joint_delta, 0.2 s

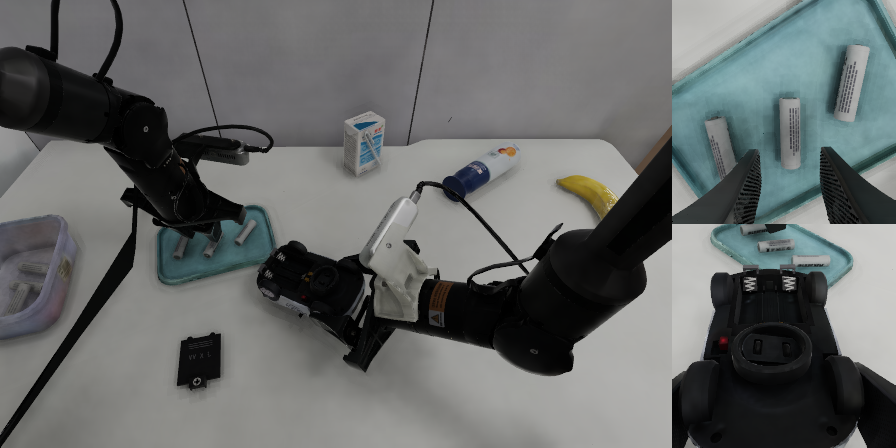R joints 39 113 -22 -18 -59 -8, 243 -24 68, 45 75 -49, 87 -48 8, 80. L joints -21 109 -62 6 33 -13, 357 173 53, 21 -5 -98, -21 -98 0, 33. Camera 3 -15 465, 66 -2 -75, -2 -100 1

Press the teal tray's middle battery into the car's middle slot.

R500500500500500500459 L499501498500498500501
